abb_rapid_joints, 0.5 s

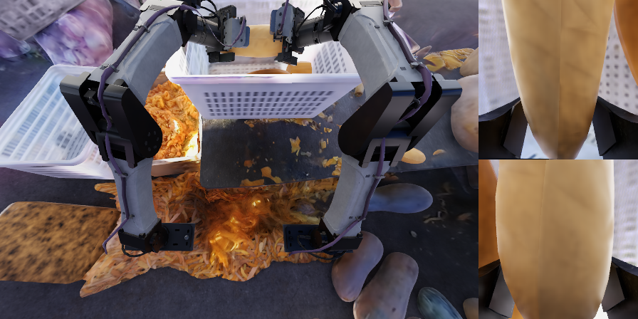R joints 3 134 131 -44 -44 -88, 597 -122 202, 45 72 -52, 75 2 67, 78. L joints -14 136 133 -37 32 81, 603 41 199, 50 -67 -55, -71 4 -70, 70. Camera 74 1 564, 32 0 -95, 1 -100 0
T_ROB_R: MoveAbsJ [3.0,134.3,131.3,-43.5,-44.4,-87.7], vmax, fine, tool0;
T_ROB_R: g_MoveTo 78.1;
T_ROB_L: MoveAbsJ [-13.6,136.1,132.5,-36.8,32.3,81.0], vmax, fine, tool0;
T_ROB_L: g_MoveTo 70.1;

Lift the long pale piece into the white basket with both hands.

T_ROB_R: MoveAbsJ [3.1,135.7,134.1,-38.3,-43.5,-88.0], vmax, fine, tool0;
T_ROB_R: g_MoveTo 71.0;
T_ROB_L: MoveAbsJ [-13.7,136.8,135.0,-32.0,33.7,81.9], vmax, fine, tool0;
T_ROB_L: g_MoveTo 64.1;
